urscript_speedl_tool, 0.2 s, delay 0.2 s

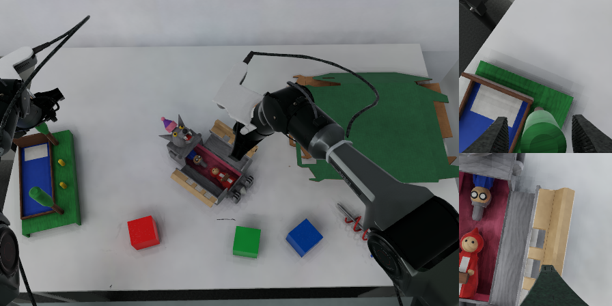R 11 735 381, -34 90 26, 48 -7 87, 0. L -398 712 402, -25 92 32, 80 0 61, 42. Camera 850, -1 91 42, 100 1 0

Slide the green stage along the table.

speedl(in_tool([0.000, 0.000, 0.000, 0.00, 0.00, 0.00]), a=5) # right
rq_move(255) # right
speedl(in_tool([-0.001, 0.000, 0.000, 0.00, 0.00, 0.00]), a=5) # left
rq_move(141) # left
